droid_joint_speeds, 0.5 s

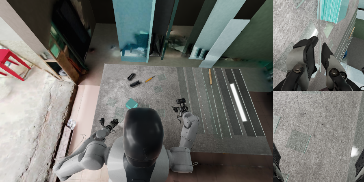R joints -87 -72 114 -118 -57 -25 67, 451 -352 278, 78 21 -59, 27 -96 1, 121. L joints 113 -38 -68 -114 -33 4 6, 320 220 137, 74 -40 -55, 48 -26 84, 5. Camera -6 11 1399, 46 2 -89, 5 -100 0

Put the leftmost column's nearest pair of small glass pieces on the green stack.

[0.00, 0.00, 0.00, 0.00, 0.00, 0.00, 0.00, 0.00, -1.14, -0.42, 0.36, 0.59, 0.08, 0.54, -0.48, 1.00]
